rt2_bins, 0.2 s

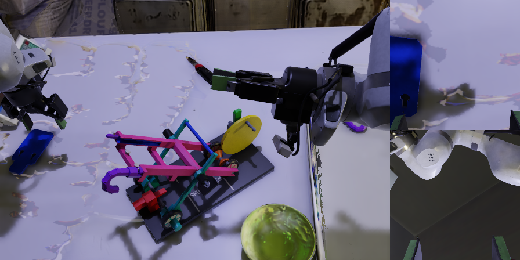R 477 65 373, 3 99 14, -82 -6 57, 64. L 591 519 97, 0 -7 -100, -3 -100 7, 88. Camera -8 13 846, 62 13 -78, 9 -99 -9

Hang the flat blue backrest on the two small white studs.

0 138 132 144 109 92 134 69 129 149 121 132 130 115 1
